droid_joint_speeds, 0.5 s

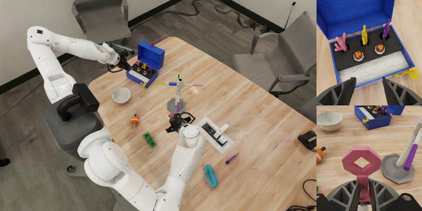R joints -69 -36 65 -105 21 24 63, 398 -110 178, 16 76 -63, 99 -15 7, 12. L joints -77 -17 102 -115 -115 21 21, 430 381 165, 57 -2 -82, -3 -100 0, 35. Camera 44 -447 1146, 31 41 -86, 79 -61 0

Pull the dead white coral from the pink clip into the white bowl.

[0.18, -0.02, -0.12, 0.07, -0.08, -0.08, 0.21, 1.00, 0.00, 0.00, 0.00, 0.00, 0.00, 0.00, 0.00, 0.56]
